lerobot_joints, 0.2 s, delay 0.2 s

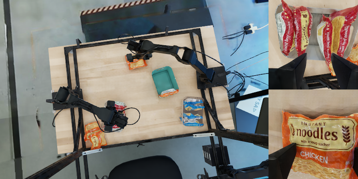R joints -28 135 106 -49 -9 58, 209 -8 25, -4 24 -97, 7 -97 -24, 75. L joints -32 96 83 -79 1 -19, -161 215 161, 1 5 -100, -97 23 0, 40. Camera -209 74 1448, 15 -2 -99, -15 -99 0
{"right_j1.pos": -28.1, "right_j2.pos": 134.9, "right_j3.pos": 105.7, "right_j4.pos": -49.4, "right_j5.pos": -8.6, "right_j6.pos": 58.4, "right_grip.pos": 94, "left_j1.pos": -31.9, "left_j2.pos": 96.1, "left_j3.pos": 83.0, "left_j4.pos": -78.8, "left_j5.pos": 0.9, "left_j6.pos": -19.2, "left_grip.pos": 50}

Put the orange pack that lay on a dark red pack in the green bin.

{"right_j1.pos": -31.1, "right_j2.pos": 125.8, "right_j3.pos": 83.9, "right_j4.pos": -22.4, "right_j5.pos": -19.0, "right_j6.pos": 58.7, "right_grip.pos": 57, "left_j1.pos": -31.9, "left_j2.pos": 96.1, "left_j3.pos": 83.0, "left_j4.pos": -78.8, "left_j5.pos": 0.9, "left_j6.pos": -19.2, "left_grip.pos": 51}
